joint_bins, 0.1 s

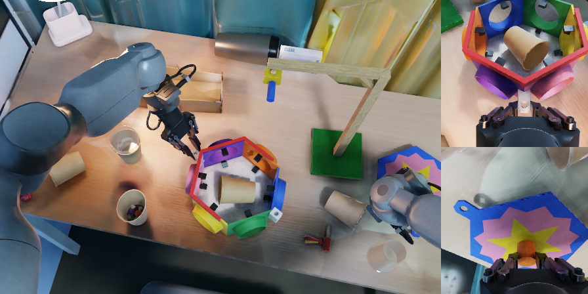R joints 19 40 -96 85 -38 -24 -53, 571 -428 55, 46 -45 -76, 70 71 0, 30. L joints -15 -71 89 -35 -38 -28 68, 546 128 55, -26 -44 -86, -86 51 0, 22. Camera 120 -13 1089, 40 7 -91, 18 -98 0

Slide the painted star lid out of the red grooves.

126 129 128 126 128 127 129 0 128 128 128 128 128 128 128 0
